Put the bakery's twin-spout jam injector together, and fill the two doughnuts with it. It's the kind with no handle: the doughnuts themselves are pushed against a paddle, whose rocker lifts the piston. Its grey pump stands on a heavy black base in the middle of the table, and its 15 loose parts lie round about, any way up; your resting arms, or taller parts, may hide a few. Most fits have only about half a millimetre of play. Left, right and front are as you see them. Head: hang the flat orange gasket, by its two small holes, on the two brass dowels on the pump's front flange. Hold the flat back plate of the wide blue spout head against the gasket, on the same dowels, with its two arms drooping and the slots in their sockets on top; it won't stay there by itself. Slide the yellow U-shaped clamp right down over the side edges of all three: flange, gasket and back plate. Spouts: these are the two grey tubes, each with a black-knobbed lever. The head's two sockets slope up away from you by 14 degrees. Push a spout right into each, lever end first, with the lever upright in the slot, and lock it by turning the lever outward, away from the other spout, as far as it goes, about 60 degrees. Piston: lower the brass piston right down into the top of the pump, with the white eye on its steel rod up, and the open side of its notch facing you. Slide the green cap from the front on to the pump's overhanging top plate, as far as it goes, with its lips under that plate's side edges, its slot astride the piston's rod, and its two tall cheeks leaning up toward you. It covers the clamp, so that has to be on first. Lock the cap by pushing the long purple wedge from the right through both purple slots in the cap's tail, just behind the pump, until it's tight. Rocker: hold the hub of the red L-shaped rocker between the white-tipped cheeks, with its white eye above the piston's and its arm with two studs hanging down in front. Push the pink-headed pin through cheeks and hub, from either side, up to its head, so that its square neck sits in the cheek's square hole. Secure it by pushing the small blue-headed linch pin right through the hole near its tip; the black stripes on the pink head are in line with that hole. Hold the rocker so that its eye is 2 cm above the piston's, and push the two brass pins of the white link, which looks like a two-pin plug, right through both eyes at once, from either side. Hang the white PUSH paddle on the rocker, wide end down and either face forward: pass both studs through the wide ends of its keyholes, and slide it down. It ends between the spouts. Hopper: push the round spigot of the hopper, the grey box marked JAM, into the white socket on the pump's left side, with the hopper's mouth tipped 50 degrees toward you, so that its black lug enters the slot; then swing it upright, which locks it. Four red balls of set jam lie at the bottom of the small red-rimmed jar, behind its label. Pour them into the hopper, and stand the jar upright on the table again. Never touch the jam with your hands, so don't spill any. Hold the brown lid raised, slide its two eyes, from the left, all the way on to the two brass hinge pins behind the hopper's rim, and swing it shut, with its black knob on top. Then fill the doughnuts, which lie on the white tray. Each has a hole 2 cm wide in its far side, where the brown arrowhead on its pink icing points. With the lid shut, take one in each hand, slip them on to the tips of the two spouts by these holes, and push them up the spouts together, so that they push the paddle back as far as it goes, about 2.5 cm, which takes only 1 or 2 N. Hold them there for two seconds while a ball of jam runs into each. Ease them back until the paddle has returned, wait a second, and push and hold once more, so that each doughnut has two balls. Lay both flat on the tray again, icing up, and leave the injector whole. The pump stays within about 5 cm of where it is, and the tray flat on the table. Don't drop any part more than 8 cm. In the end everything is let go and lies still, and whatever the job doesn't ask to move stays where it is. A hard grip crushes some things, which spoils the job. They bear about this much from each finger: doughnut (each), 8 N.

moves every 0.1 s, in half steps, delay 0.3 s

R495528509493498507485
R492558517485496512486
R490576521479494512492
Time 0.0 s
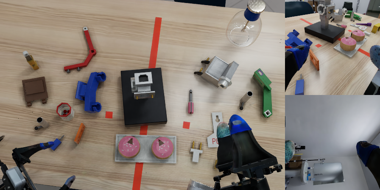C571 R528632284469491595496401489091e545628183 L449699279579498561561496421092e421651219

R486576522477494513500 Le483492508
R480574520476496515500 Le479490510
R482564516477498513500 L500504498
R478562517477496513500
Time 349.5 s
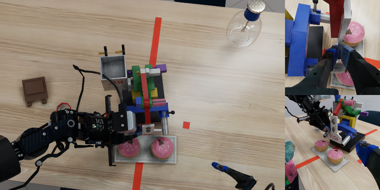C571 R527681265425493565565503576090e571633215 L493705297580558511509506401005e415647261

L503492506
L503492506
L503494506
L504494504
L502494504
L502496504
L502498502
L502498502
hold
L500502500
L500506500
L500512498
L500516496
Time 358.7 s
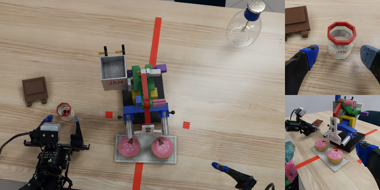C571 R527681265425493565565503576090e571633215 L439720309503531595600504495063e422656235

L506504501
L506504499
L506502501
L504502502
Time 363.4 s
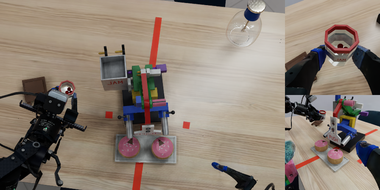C571 R527681265425493565565503576090e571633215 L443703323522539590590529466038e409646245

L522448530505528528490
L521448528503528530490
L521446526505526530490
L521442526507526529490
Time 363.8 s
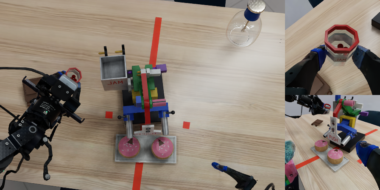C571 R527681265425493565565503576090e571633215 L447694330532543584574544449038e405640251

L519446522505526530490
L518444520505524530490
L520446518508522531490
L522448518508524531490
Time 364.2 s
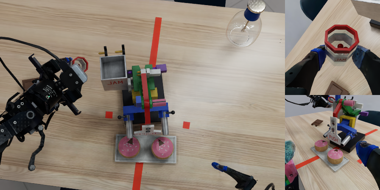C571 R527681265425493565565503576090e571633215 L452684334538550578552558437038e404635256

L526454515505524530490
L528456515507522529490
L534464512507520525490e517508526
L533474508506518519490
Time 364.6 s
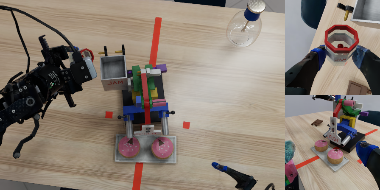C571 R527681265425493565565503576090e571633215 L456675337538558572527567431038e404632260

L527480507506514513490
L521484506503510512490
L515496504503506508490
L514506502503506506490
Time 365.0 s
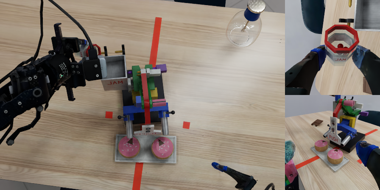C571 R527681265425493565565503576090e571633215 L461669338537563568505572431038e406632264

L508512501501506506490
L506510503
L504506504
L506504501
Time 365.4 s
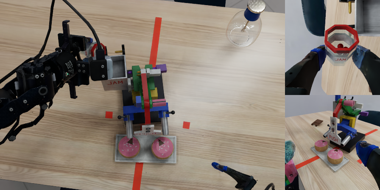C571 R527681265425493565565503576090e571633215 L463669339536564568498573432038e408633266

L504504502500502502490
L502502502
Le499492506
hold
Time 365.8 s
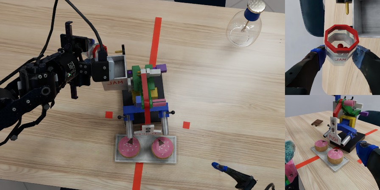C571 R527681265425493565565503576090e571633215 L464670339536565567497573432038e408633267

hold
hold
hold
hold
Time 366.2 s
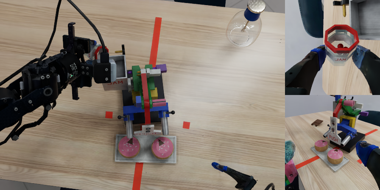C571 R527681265425493565565503576090e571633215 L465671338536565567495573431038e408633268

hold
hold
hold
hold
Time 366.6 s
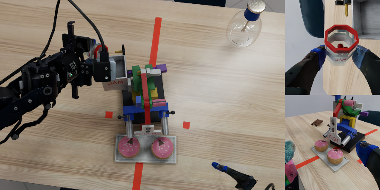C571 R527681265425493565565503576090e571633215 L465670339536565567495573432038e408632268

L500502500507500511490
L502502500515500522490
L506500497519500528490
L516498496519504526490
L514500496519504526490
L512498497519502526490
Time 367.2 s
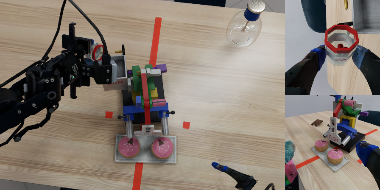C571 R527681265425493565565503576090e571633215 L463670339528564571488576436038e409633268

L512498497512504519490
L512498497507508511490
L506496501507506509490
L504496502507506509490
